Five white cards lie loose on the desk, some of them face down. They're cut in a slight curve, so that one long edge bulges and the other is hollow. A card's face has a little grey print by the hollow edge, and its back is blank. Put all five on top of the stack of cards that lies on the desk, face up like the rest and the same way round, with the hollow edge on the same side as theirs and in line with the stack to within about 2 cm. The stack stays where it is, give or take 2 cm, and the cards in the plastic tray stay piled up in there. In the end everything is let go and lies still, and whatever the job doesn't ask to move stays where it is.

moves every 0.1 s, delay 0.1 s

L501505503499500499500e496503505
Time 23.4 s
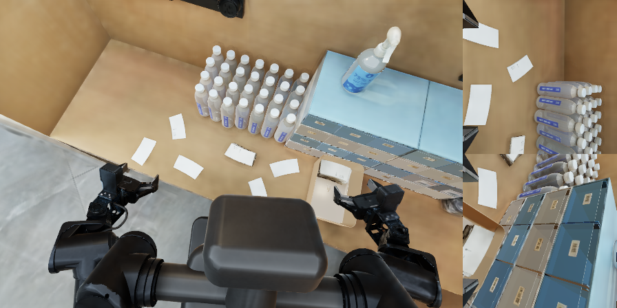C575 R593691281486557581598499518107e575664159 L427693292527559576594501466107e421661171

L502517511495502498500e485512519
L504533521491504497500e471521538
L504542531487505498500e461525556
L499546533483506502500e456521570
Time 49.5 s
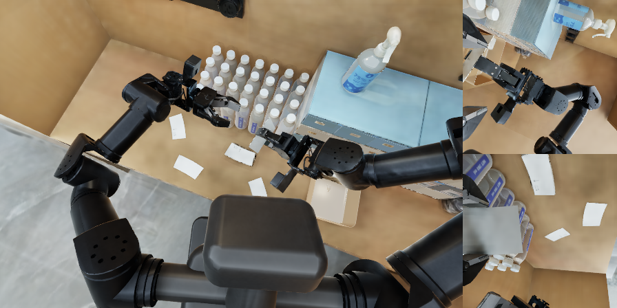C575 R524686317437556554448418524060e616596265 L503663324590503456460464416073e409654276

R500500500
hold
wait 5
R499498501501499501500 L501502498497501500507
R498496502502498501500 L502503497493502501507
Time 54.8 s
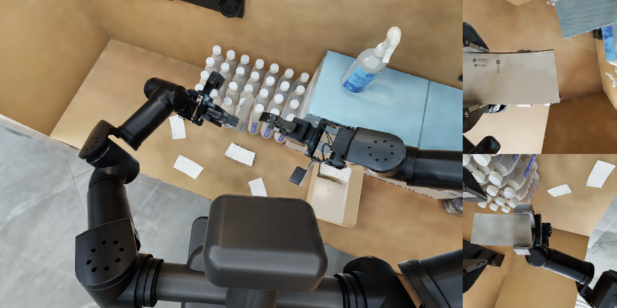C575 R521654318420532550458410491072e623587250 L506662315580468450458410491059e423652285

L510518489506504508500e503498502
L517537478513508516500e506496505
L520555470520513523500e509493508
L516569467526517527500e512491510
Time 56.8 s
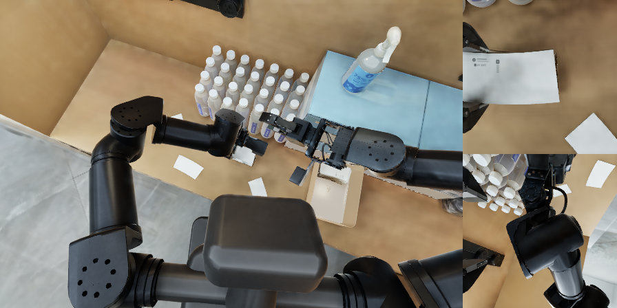C575 R521654318420532550458410491072e623587250 L499734320500600500460500409059e436636296

L501504499
L501508499
L501509499
L501507498499500501500
L501503499499500501514
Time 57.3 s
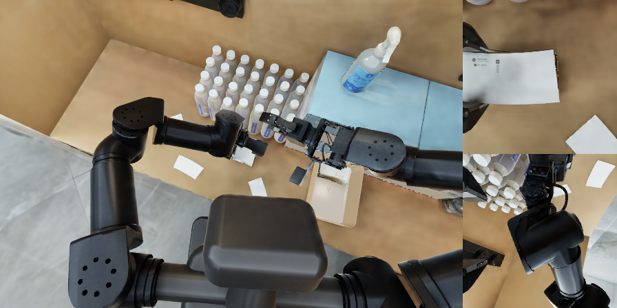C575 R521654318420532550458410491072e623587250 L499736321500600500460500409059e436637296

L501501498499500500514
L500495499500500500511
L500490499
L484481494500501500500
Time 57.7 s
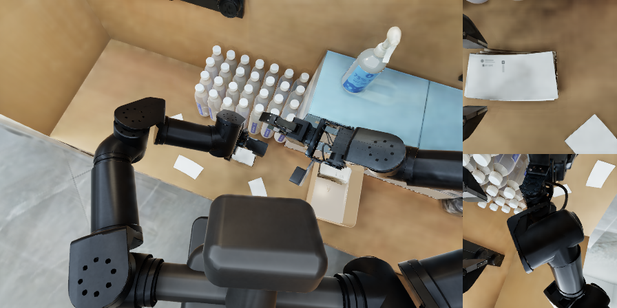C575 R521654318420532550458410491072e623587250 L499736320500600500459500409072e436636296

L467475489500503500500
L465478490
L474483493500502500500
L487491496
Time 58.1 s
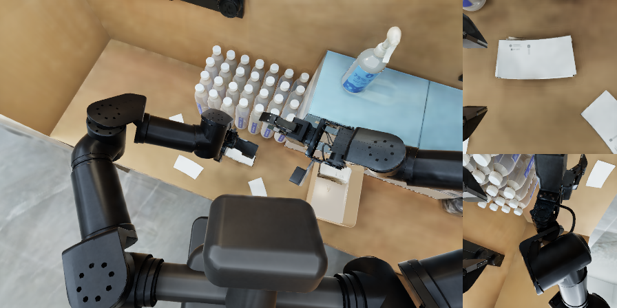C575 R521654318420532550458410491072e623587250 L489728317500600500457500410072e426630295

L495497499
hold
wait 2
L492504499e493502497
L472513497501501500500e476505488
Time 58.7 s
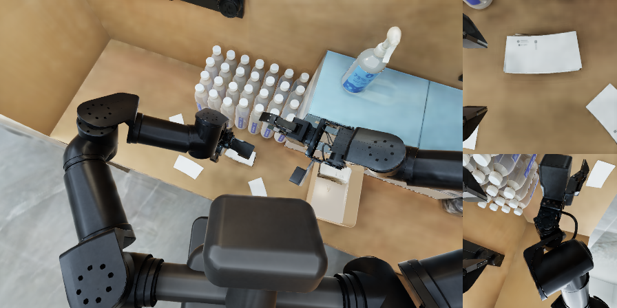C575 R521654318420532550458410491072e623587250 L487726316500600500456500410072e421629293

L446525490501501500500e457509477
L429533477499502501500e445510466
L428533467498502501500e446509460
L439527462497502501500e455506461
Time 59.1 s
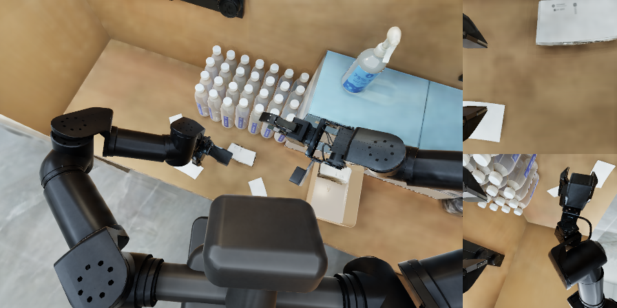C575 R521654318420532550458410491072e623587250 L466735313501600503452503412072e407631285

L461517471e471503472
L483508485e488501487
L497502495
hold
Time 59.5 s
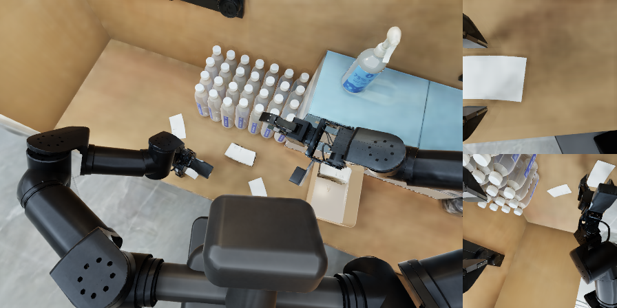C575 R521654318420532550458410491072e623587250 L453741304500600500451500413072e396633275

hold
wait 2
L499503500
L498507500
L498508500
